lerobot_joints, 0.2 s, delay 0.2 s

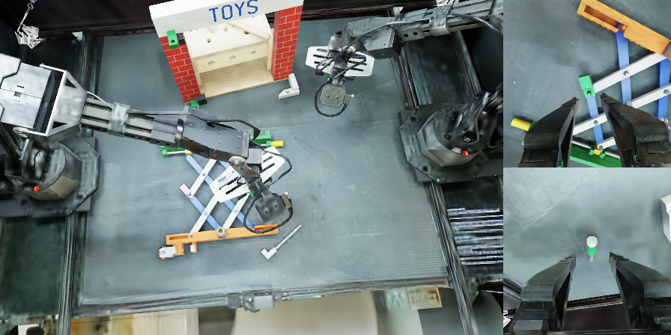R joints -31 2 38 -19 47 -89, 208 -227 42, 24 -7 -97, 30 95 1, 38. L joints -9 24 -2 -4 62 54, -82 8 66, -7 -7 -99, -46 89 -3, 23. Camera -290 14 818, 32 -2 -95, -8 -100 -1
{"right_j1.pos": -30.7, "right_j2.pos": 2.4, "right_j3.pos": 38.3, "right_j4.pos": -19.0, "right_j5.pos": 46.7, "right_j6.pos": -89.3, "right_grip.pos": 63, "left_j1.pos": -9.3, "left_j2.pos": 24.2, "left_j3.pos": -1.8, "left_j4.pos": -3.7, "left_j5.pos": 62.4, "left_j6.pos": 53.9, "left_grip.pos": 39}

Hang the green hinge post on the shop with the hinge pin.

{"right_j1.pos": -22.6, "right_j2.pos": 2.9, "right_j3.pos": 40.9, "right_j4.pos": -35.0, "right_j5.pos": 48.0, "right_j6.pos": -71.4, "right_grip.pos": 64, "left_j1.pos": -4.2, "left_j2.pos": 18.0, "left_j3.pos": 5.1, "left_j4.pos": -3.5, "left_j5.pos": 57.6, "left_j6.pos": 39.1, "left_grip.pos": 40}
